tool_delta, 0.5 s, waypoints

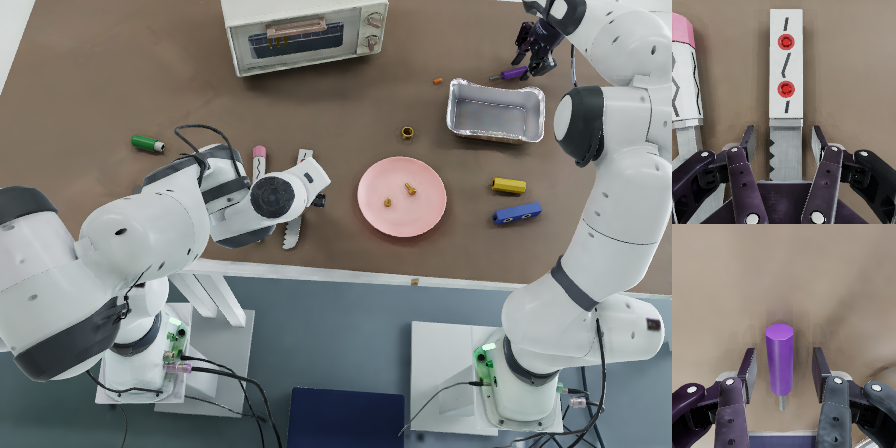R 481 1095 876, -20 98 -7, 28 -1 -96, 46. L -66 1102 522, 7 90 43, 99 -1 -13, 55. Camera 1111, 2 92 38, 100 -2 0

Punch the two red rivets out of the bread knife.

R499497507501500499501 L503502500500500500501
